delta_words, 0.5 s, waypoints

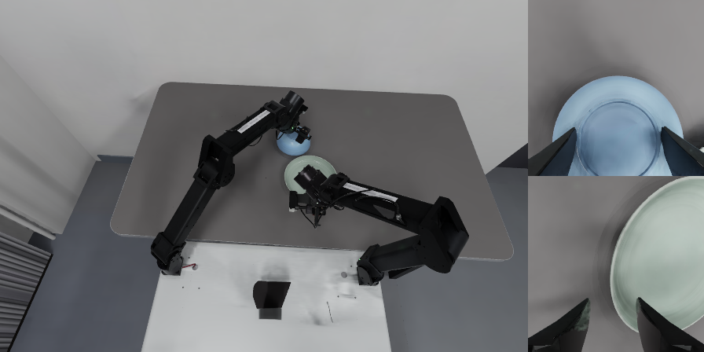R 174 832 413, 3 92 38, 5 -38 92, 35. L 127 820 694, 37 82 43, 76 0 -65, 63. Camera 911, 1 86 52, 100 -1 0

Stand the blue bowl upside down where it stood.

R right 3 down 41 away 18 tipaway 0 close 7 L left 1 down 23 near 1 tipaway 0 close 41
